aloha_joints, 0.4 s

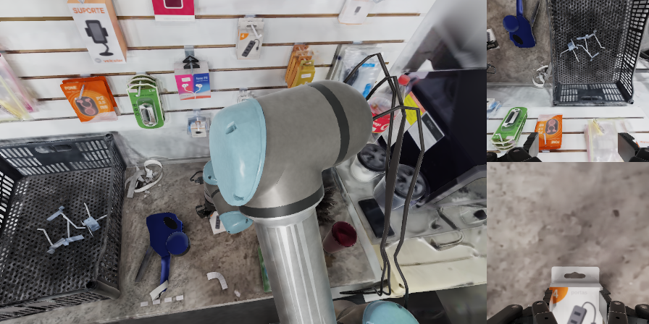R joints 106 -45 124 -169 -90 185, 417 -45 15, 0 0 -100, 19 -98 0, 53. L joints 72 -125 111 -103 -81 -16, 380 363 623, 49 1 -87, 0 100 0, 88. Camera 59 -2 930, 52 -16 -84, -16 -98 9
[1.250, -2.189, 1.938, -1.801, -1.414, -0.283, 1.00, 1.854, -0.789, 2.171, -2.950, -1.568, 3.233, 0.60]

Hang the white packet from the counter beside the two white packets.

[1.250, -2.189, 1.938, -1.801, -1.414, -0.283, 1.00, 1.862, -0.890, 2.235, -2.988, -1.591, 3.248, 0.15]
